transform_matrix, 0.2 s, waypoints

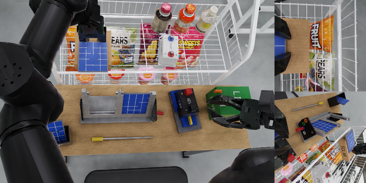R 329 -165 100, 32 72 -62, 91 -42 -1, 30. L 598 230 58, 23 -1 -97, -1 -100 1, 31. Camera 133 204 854, 31 -15 -94, -5 -99 14
right matrix: 0.268 0.907 0.324 0.329 0.557 -0.421 0.716 -0.165 0.786 -0.011 -0.618 0.100; gripper: 0.030
left matrix: 0.973 -0.006 0.229 0.598 -0.003 -1.000 -0.013 0.230 0.229 0.012 -0.973 0.058; gripper: 0.031

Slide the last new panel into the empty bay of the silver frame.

right matrix: 0.268 0.907 0.324 0.329 0.558 -0.421 0.716 -0.166 0.786 -0.011 -0.619 0.099
left matrix: 0.964 0.000 0.265 0.597 0.003 -1.000 -0.010 0.228 0.265 0.010 -0.964 0.064; gripper: 0.030
